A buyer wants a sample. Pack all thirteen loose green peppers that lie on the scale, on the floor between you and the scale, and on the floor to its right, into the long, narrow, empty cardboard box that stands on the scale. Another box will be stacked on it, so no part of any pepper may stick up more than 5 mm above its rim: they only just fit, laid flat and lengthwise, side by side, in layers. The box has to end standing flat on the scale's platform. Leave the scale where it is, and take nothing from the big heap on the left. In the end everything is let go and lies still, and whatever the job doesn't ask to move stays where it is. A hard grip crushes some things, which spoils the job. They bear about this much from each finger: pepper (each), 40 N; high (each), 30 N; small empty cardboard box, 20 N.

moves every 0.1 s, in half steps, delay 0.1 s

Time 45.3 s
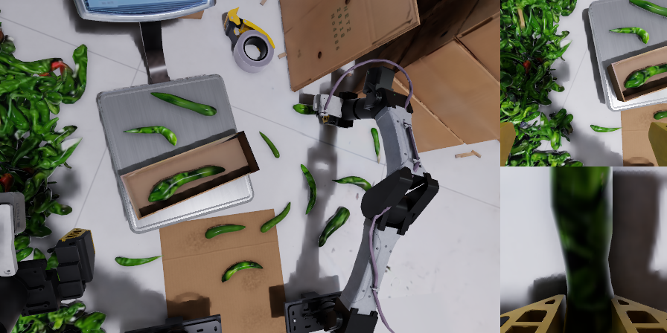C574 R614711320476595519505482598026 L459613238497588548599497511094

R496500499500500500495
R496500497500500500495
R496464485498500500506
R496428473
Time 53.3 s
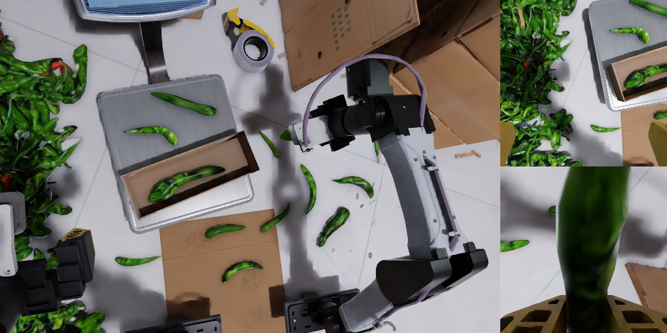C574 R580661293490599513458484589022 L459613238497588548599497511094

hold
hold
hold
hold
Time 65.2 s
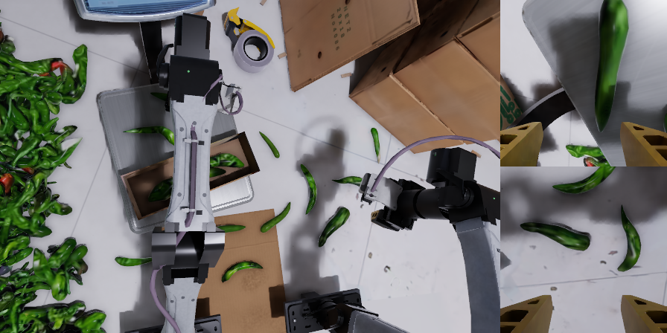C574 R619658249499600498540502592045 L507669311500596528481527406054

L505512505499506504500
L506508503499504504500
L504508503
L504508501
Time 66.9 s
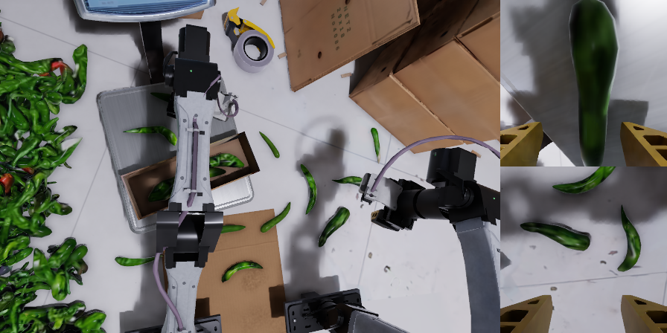C574 R619658249499600498540502592045 L508685311499598518476517404054

L505520495498500500495
L505508495498500500492
L505508493496500499492
L503506494498500498492
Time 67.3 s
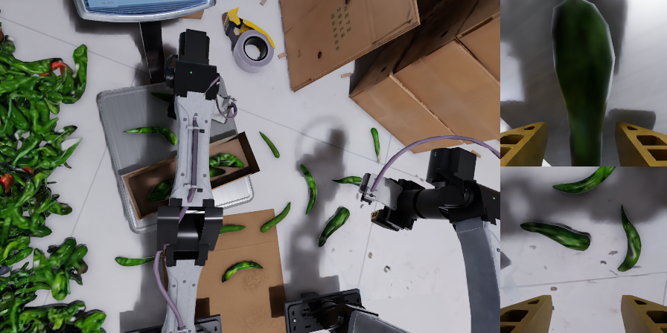C574 R619659249499600498540502592045 L508688310498599516476515404045

L503506494498500498492
L503506492496500497492
L503506492496500497492
L503506494496500497492
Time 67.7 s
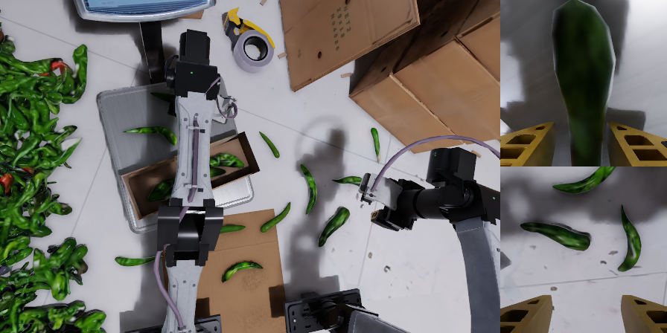C574 R619659249499600498540502592045 L509688310498599516475515404033

L503506494496500497492
L503504494498500498492
L502504498498500498492
L503504496498500498492
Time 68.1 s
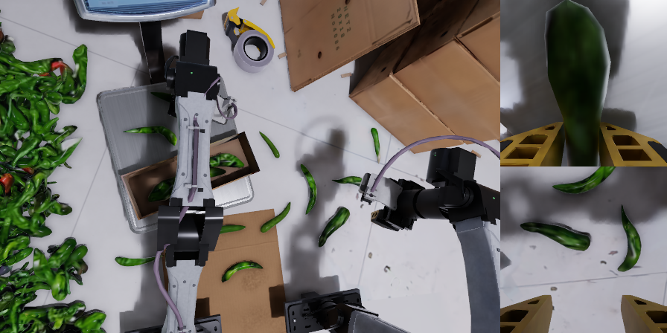C574 R619659249499600498540502592045 L509688310498599516475515404020

L502502498500500498492
L502502498500500498493
L500502498498500500494
L502502498498500500495
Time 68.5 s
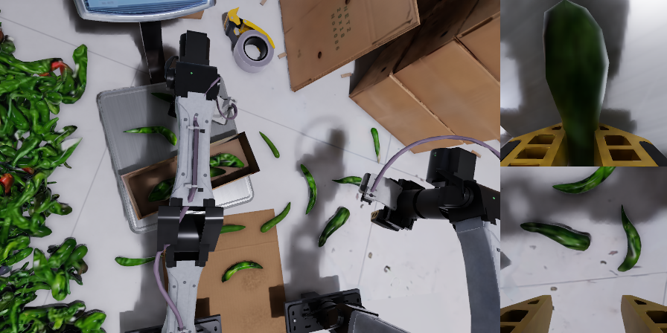C574 R619659249499600498540502592045 L509688309499599515475514404014

hold
hold
L501476510508500499506
L497450518514500498500
L495418519520500499500
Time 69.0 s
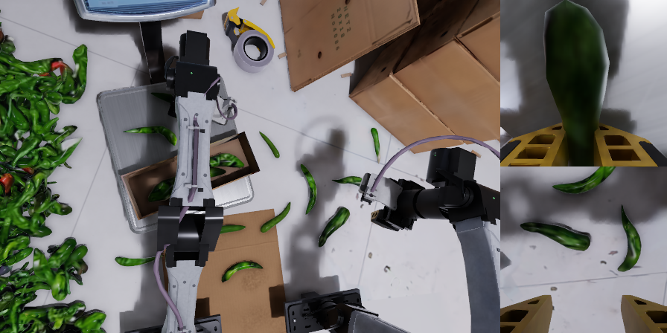C574 R619659249499600498540502592045 L509688309499599515475514404014

L492384523526500500500
L499364504524484500500
L508350487523470497500
L512350472519458497500
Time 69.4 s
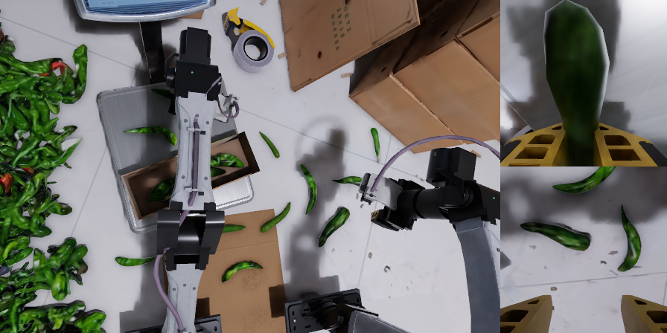C574 R619659249499600498540502592045 L509682310499598519478518404014

L520362463517452496500
L512400472512462500500
L498430484510472501500
L487450494510482503500
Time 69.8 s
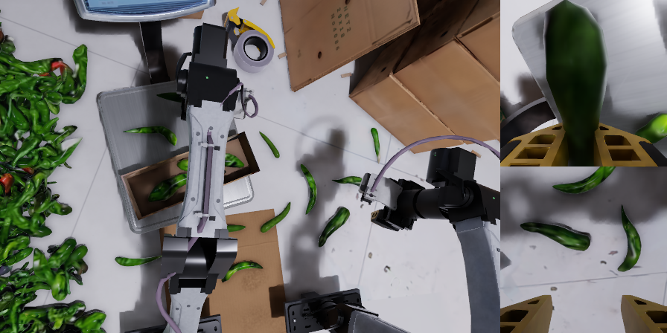C574 R619659249499600498540502592045 L514669306499597523494523403014

L483456493507488505500
L484454496509490505500
L484450498509492505500
L486452498509494505500
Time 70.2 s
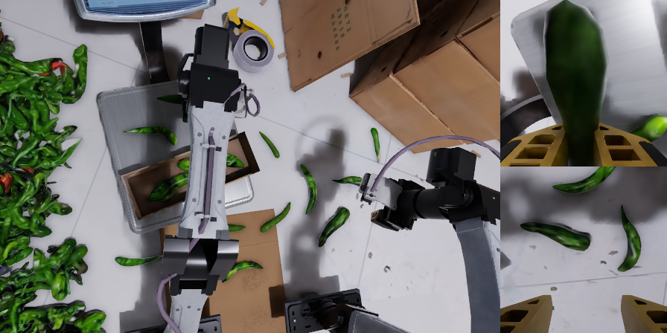C574 R619659249499600498540502592045 L513668305498597522498522403014

L492460501510496503500
L496474501506498501500
L498494502
L500508502
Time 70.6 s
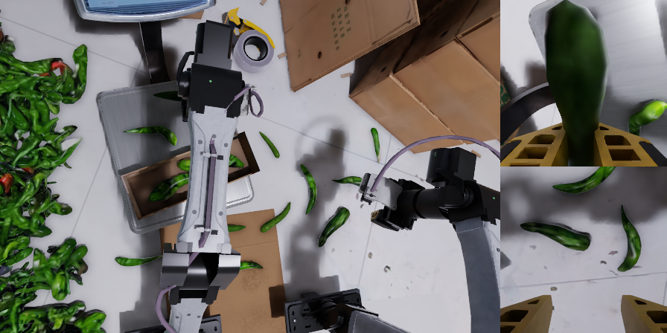C574 R619659249499600498540502592045 L512662305496596527500527404014

L500510502
L500510502
L502510502
L502510502
L502508502
L502508502
L502508502
L502508502
L514510476500492502500
L526510447500484502500
L534506418497476504500
L543474413505472505500
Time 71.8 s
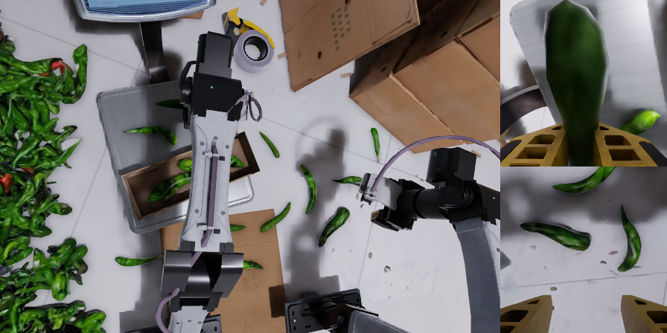C574 R619659249499600498540502592045 L513668301494597523504523403014

L541456417514470504500
L532460422514468504500
L517472440510474503500
L512482449508476503500
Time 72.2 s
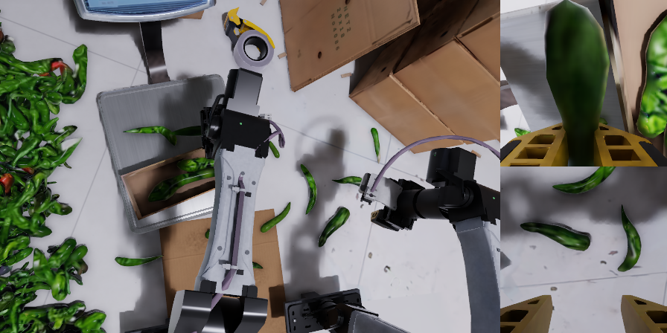C574 R619659249499600498540502592045 L521666288490596524514526404014

L509486455508478503500
L511484455508480503500
L512478461510484503500
L509478467510486503500
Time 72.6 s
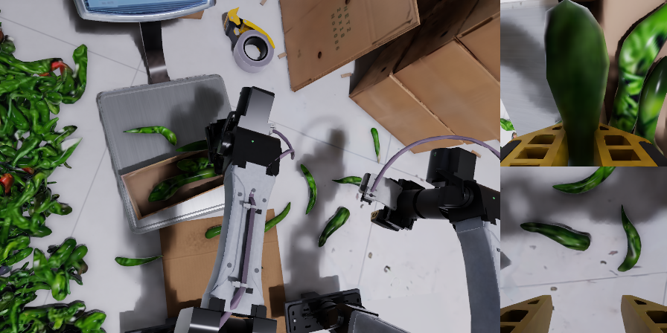C574 R619659249499600498540502592045 L524667282486596524522526406014

L504480470508488503500
L502482474508490503500
L502482474508490503500
L504480474508492501500
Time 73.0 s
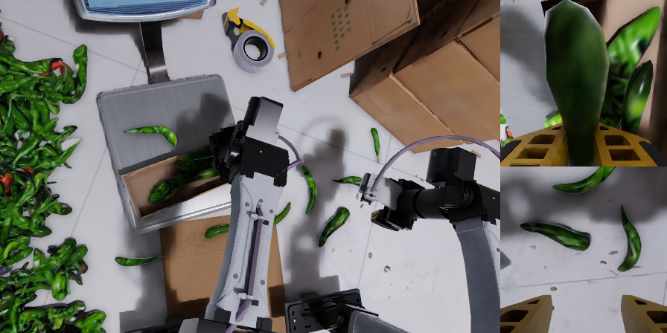C574 R619659249499600498540502592045 L525666278484596524527528408014

L504480474508492501500
L501480480508494501500
L498482486506496501500
L498482490506496501500
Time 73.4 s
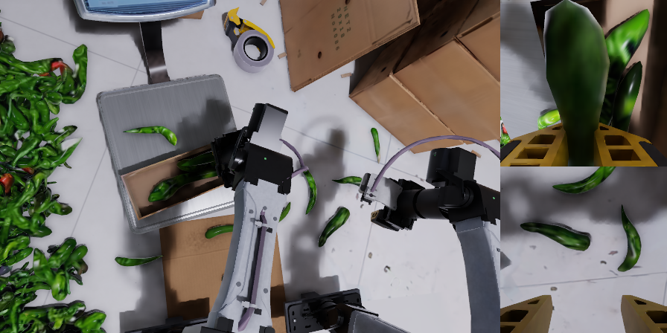C574 R619659249499600498540502592045 L526666276483596524529528409014

L498484490506498503500
L498482490506498503500
L498484490506498503500
L497484491
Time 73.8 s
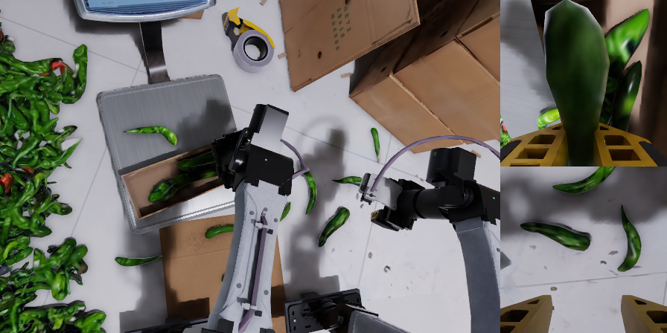C574 R619659249499600498540502592045 L526665276482595525530529409014

L499490496
hold
hold
hold
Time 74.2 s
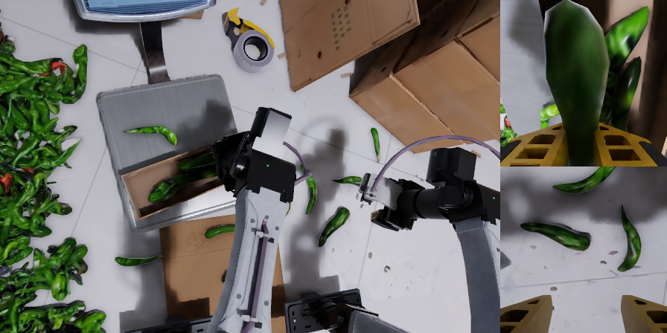C574 R619659249499600498540502592045 L526664275481595526530531410014

hold
hold
L500516500
L500528498
L501540496
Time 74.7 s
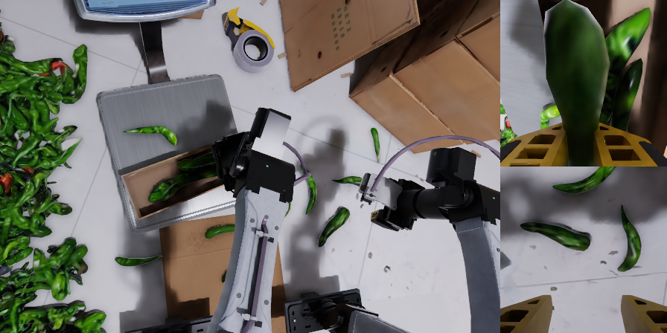C574 R619659249499600498540502592045 L526665275482594527530532410014

L501544496
L500552498
L499560496
L497562493494500501500
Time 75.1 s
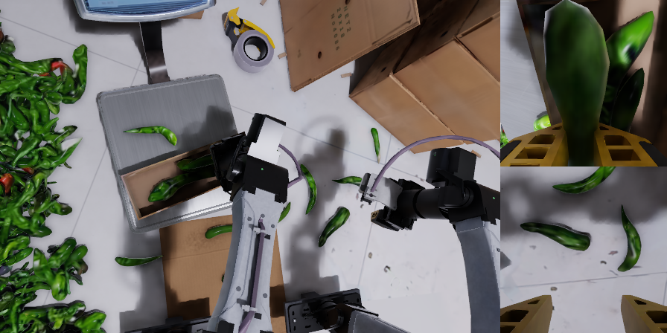C574 R619659249499600498540502592045 L526670276482594529530534411014

L497562493492500501500
L497554493492502501500
L499552494490502502500
L497544491490500502514
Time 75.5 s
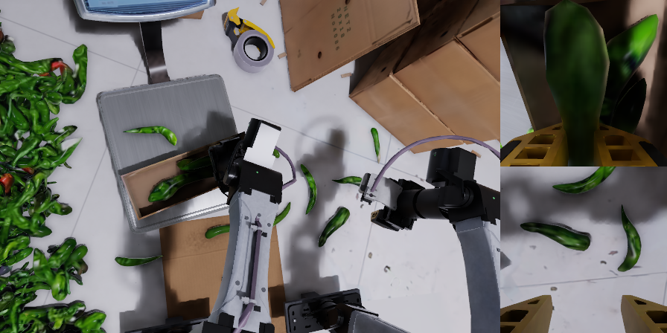C574 R619659249499600498540502592045 L526675276483594531531535411014

L499538494490500502508
L499534494490500502500
L499532494491500503500
L499532496492500501500
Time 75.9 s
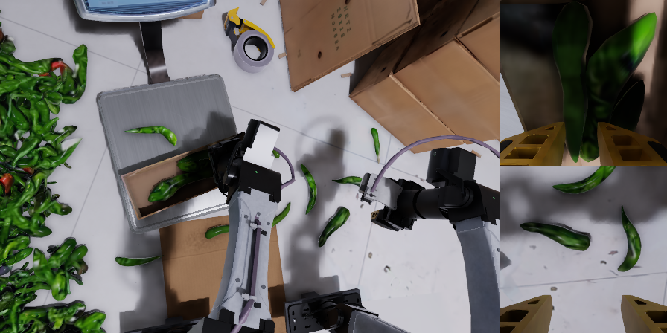C574 R619659249499600498540502592045 L526676275482594530531534411022

L499532496492500501500
L499528494492502501500
L500494500
L501462506
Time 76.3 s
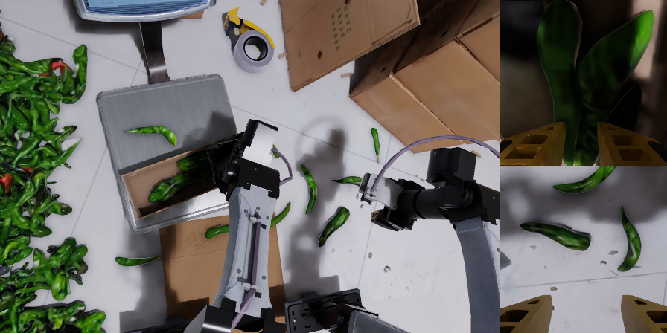C574 R619659249499600498540502592045 L526679274481594527530532410022

L502434512
L508410527509502497500
L506402525511502496500
L506396525513502496500
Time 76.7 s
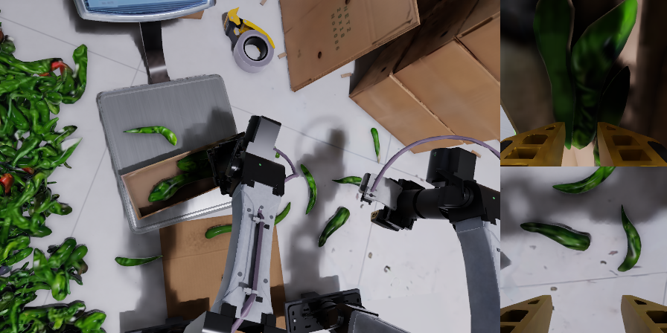C574 R619659249499600498540502592045 L525674273480596521530527408022

L507414523513502496500
L507432523515502494500
L504448517515502494500
L502454512513502496500
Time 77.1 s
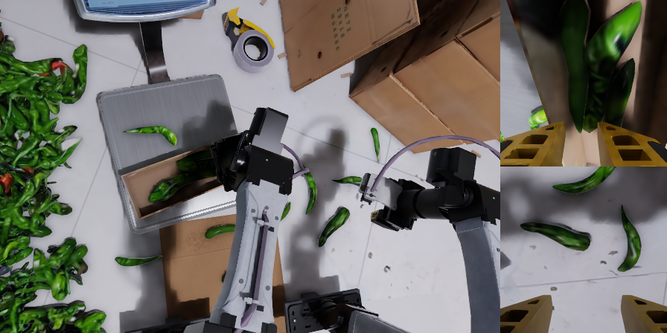C574 R619659249499600498540502592045 L526668274480596521530527408022

L502454512513502496500
L502454512513502496500
L502458512511500496500
L502468510509500497500
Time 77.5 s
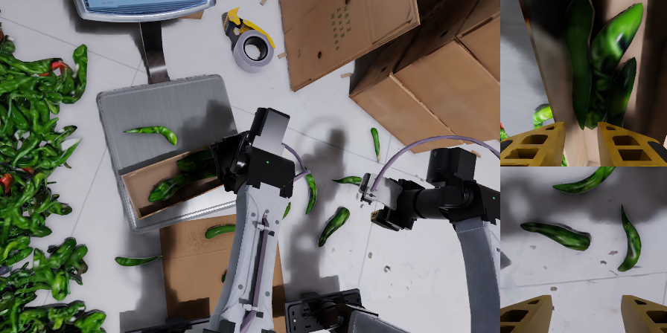C574 R619659249499600498540502592045 L526665275481595524530529409022

L501486506
hold
hold
hold
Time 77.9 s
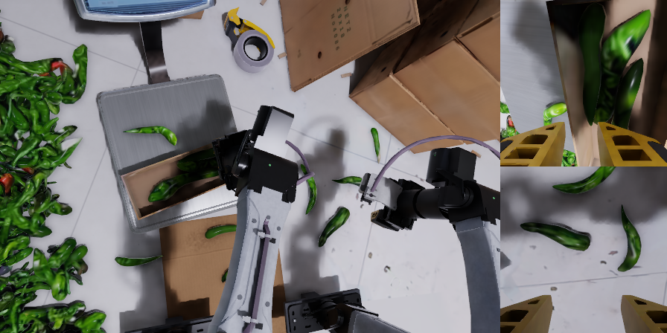C574 R619659249499600498540502592045 L526662276482594527530532410022

R501508496500510500500 L476498486496496497500
R501514494500520500500 L448494472495492493500
R499520490500530500500 L425490460493488491500
R499512490500524500500 L439498463493490493500
R500510488500526500500 L445508459491492495509
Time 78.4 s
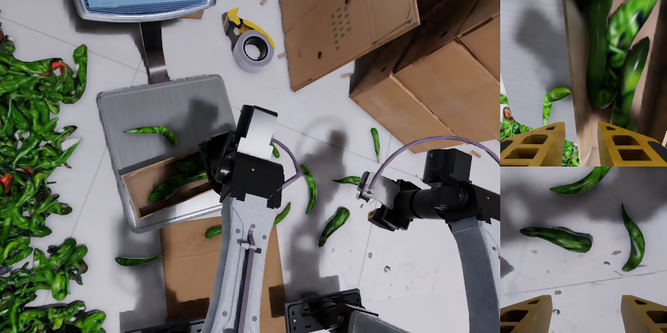C574 R619661249499600498548503588045 L519658274483595527535532412022

R500510488502530500500 L443518451487492492509
R500514486502536500500 L426516442485488492500
R501506490502528500500 L444514457489492492500
R501502490504528499506 L450512458489494492505
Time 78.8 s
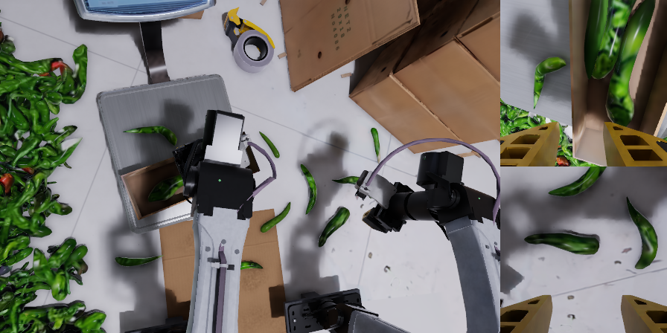C574 R619664247499600496559504581045 L508657269484596524542529414030

R501504490504532499506 L447514452487492490505
R500508486504536499500 L430514443485488490500
R501502490504528499500 L450514458489492492500
R501500490504528499500 L454512459489494492505
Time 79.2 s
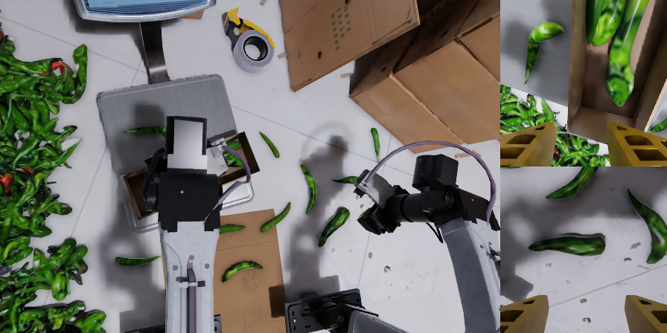C574 R619667246498600496570504571050 L498655264485597520548525416034

R503502490506532499500 L449514452487494490505
R502506488504536499500 L431512445486490488500
R501502490504528499500 L452512458489494490500
R501502492504528499505 L457512461489494490505
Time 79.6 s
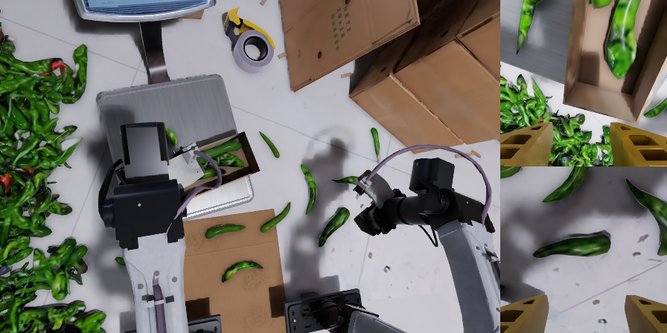C574 R619670245498600496579504561050 L488654258487598516554520418039

R501504492506530499500 L452510458489494490505
R502506488506536499500 L432504451489488490500
R501500490504528499500 L452502469495492493500
R501500492504528499500 L453496475497494491500
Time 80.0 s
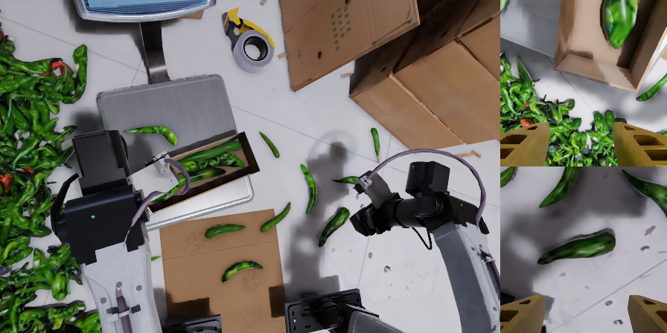C574 R619672243498600496587504549054 L478654251490599509560513421044

R501504492506530499500 L448492472495494491500
R500508488504536499500 L430490465495490491500
R499502490504528499500 L451500478497494493500
R501500494504528499500 L453506479493494491500
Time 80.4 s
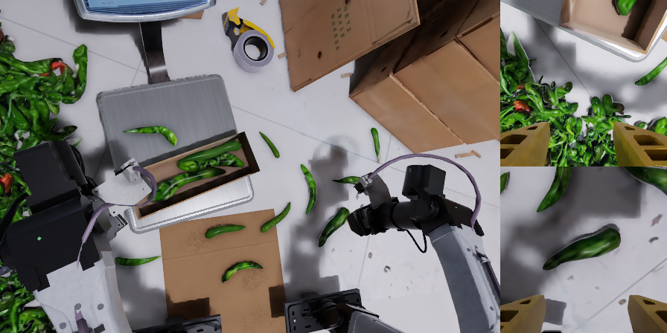C574 R619675242498600496593503536054 L468651246491599508565512425044

R503502494507532497500 L447508474492492489500
R501506490507536497500 L428508467490488488500
R501502490504528499500 L449516478491494491500
R503502490504528499506 L451518478492494489500
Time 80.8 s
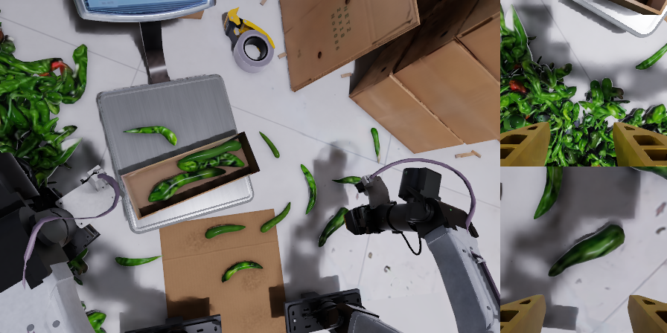C574 R618677241498600496597502523054 L459648241493600505570508429044

R503504492505532497506 L443514473490494488500
R501508490504536499500 L426512467490488488500
R503502492504528499500 L447518478491492491500
R503506492505534497500 L475522492493498491500
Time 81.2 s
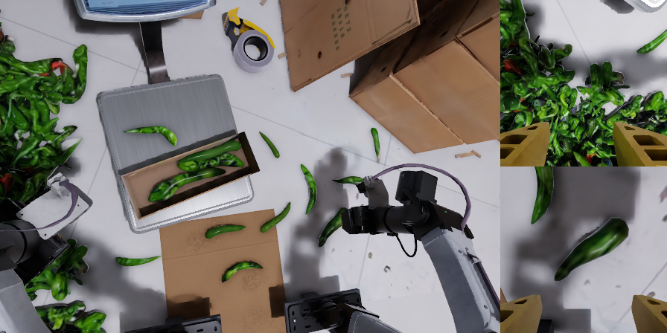C574 R618679240498600496600502508059 L449646236496600501574504433044

R503512490507542497500 L494524499495502493500
R502516484504550499500 L496524501495502493500
R503518482504556499500 L498524502495500493500
R502518486505558497500 L498524502495500493500
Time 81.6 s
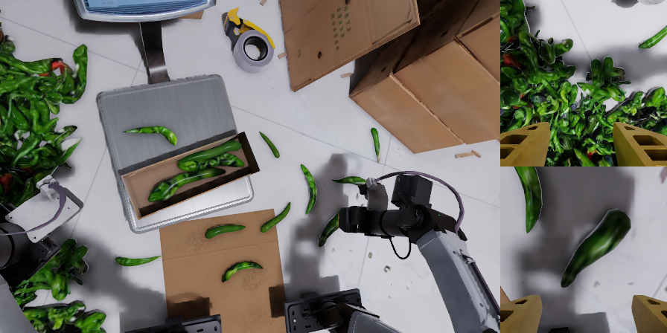C574 R618683238498600496599501489059 L447646235496600500574503432044

R500518486505558497500 L498520500497498493500
R502518484502558498500 L498512500
R502518484502560498500 L500506500
R504518486503556496500 L502504500
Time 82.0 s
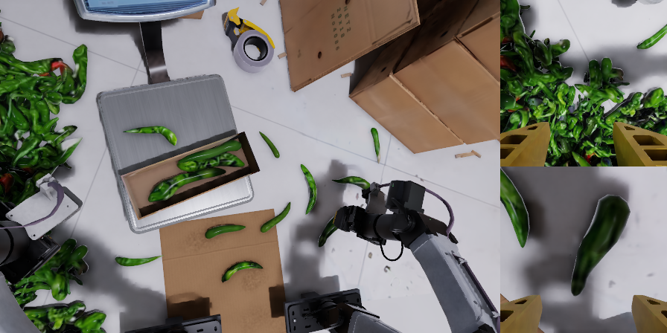C574 R618688235498600497593500462059 L447649235498600499574500433044

R502516486502550498500 L502504500
R504514488502544498500
R503506492502530498500
R503506492502528498500
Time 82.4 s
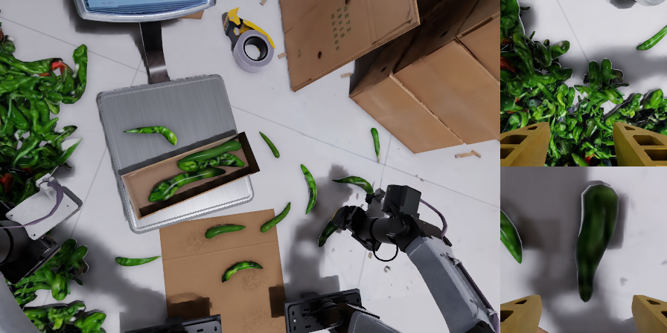C574 R618691234499600498581500442059 L447649235499600499574500433044

R503510492502528498500
R503512490500530498500
R501512490500528498500
R503508490500520498500
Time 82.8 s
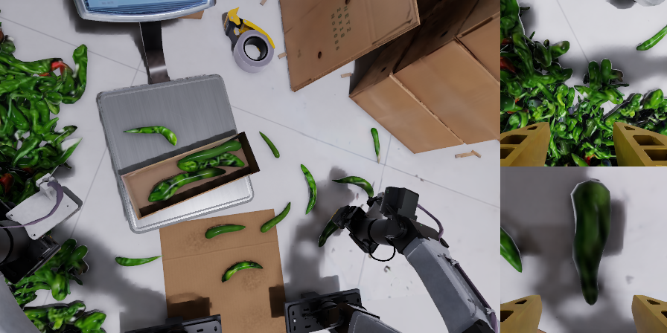C574 R618692233499600499573500432059 L447649235499600499574500433044

R503504492500514500500
R503502494500508500500
R503500496
R503500496
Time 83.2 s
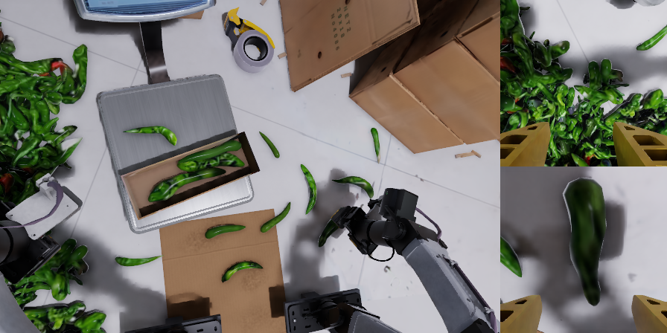C574 R618693232499600499569500427059 L447649235499600499574500433044

R503500496
hold
hold
hold
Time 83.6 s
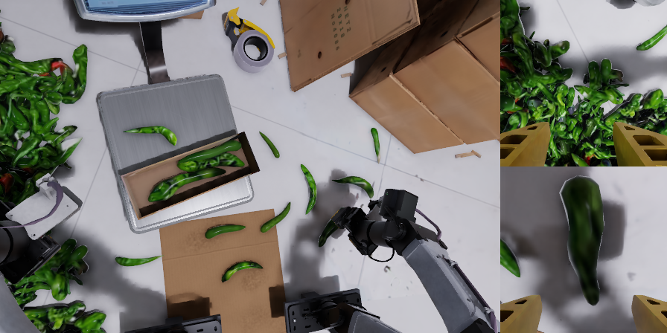C574 R618693232499600498568500426059 L447649235499600499574500433044

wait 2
R502524502
R501550504500498498500
R499572496
R494584483491498503500
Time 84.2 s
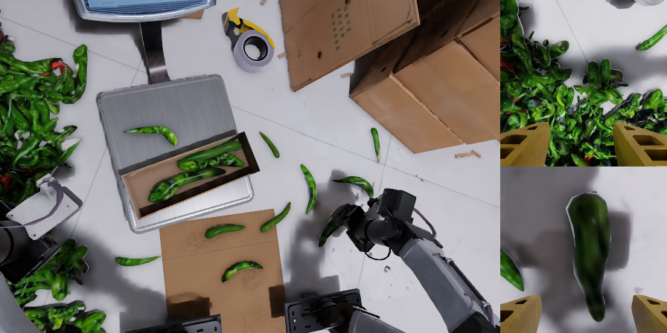C574 R619698234500600503568502426059 L447649235499600499574500433044

R494570483491498503500
R494554485491496503500
R496536489494496501495
R497528491494498501495
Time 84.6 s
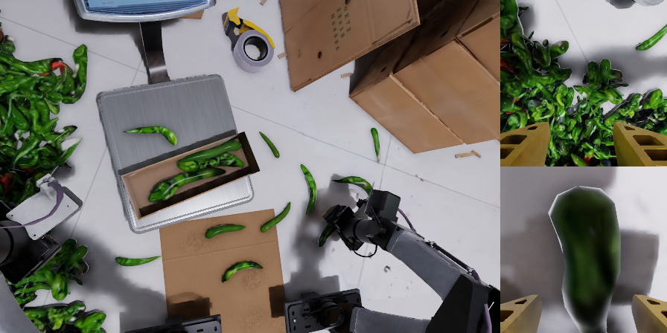C574 R619708233500600501568501426059 L447649235499600499574499433044

R498518490494498501492
R497512491494498501492
R497508493496496501492
R497508493496496501492
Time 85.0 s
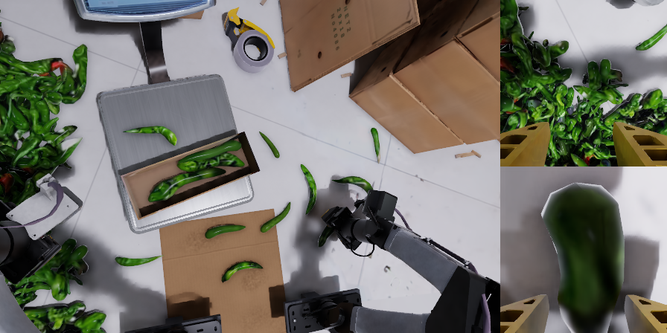C574 R619710233499600501567501426048 L447649235499600499574499433044

R497508493496496501492
R499508494496498499492
R499506496496498499492
R498504498498498500492
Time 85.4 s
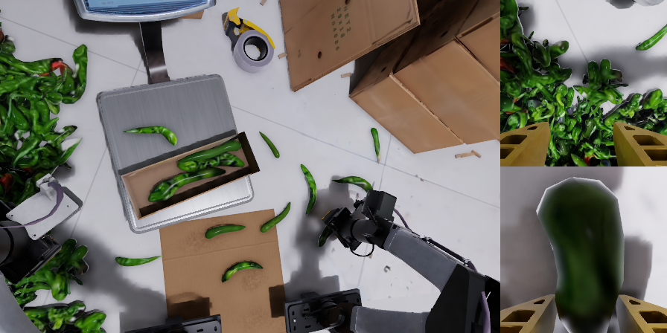C574 R618710232499600499567500426037 L447649235499600499574499433044

R498502500500498500492
R500500500500498500492
R500500500500498500492
R500500500500498500492
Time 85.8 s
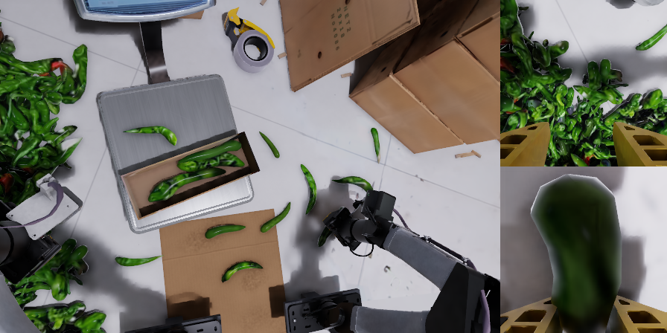C574 R618711232499600499568500426027 L447649235499600499574499433044

R500500500500500500492
R500500500500500500492
R500500500500500500495
R500500500500500500506
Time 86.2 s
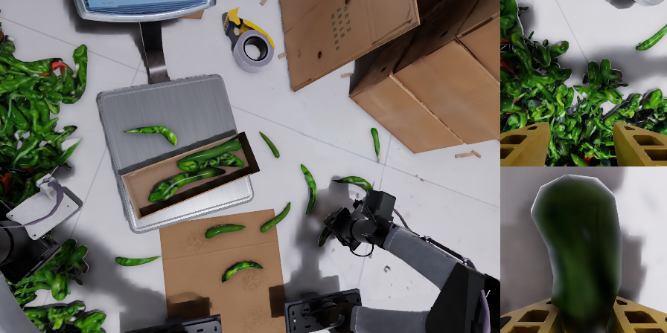C574 R618711232499600499568500427024 L447649235499600499574499433044

R500460500
R500420500
R493414519507484497500
R492426553519468495500
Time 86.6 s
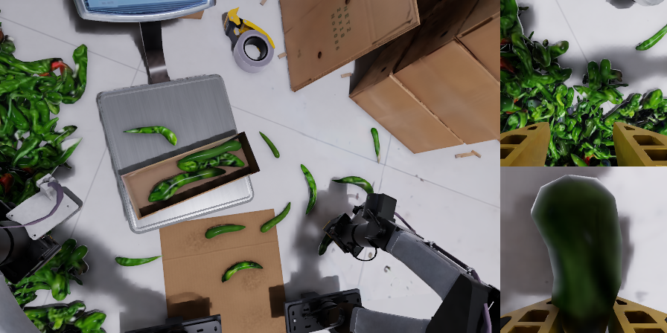C574 R616706227496600492569497427024 L447649235499600499574499433044

R480444554517456496500
R471450542510450498500
R469448544510448498500
R471446548512446498500
